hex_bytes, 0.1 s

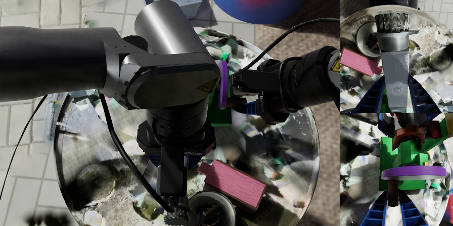R 145 718 344, -53 83 17, 0 -20 98, 20. L 9 651 190, 0 98 -21, -100 0 1, 41. Camera 797, 0 91 41, 100 0 0

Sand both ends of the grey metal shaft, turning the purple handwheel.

7E8863827800800800DD9800800800800800800FFF
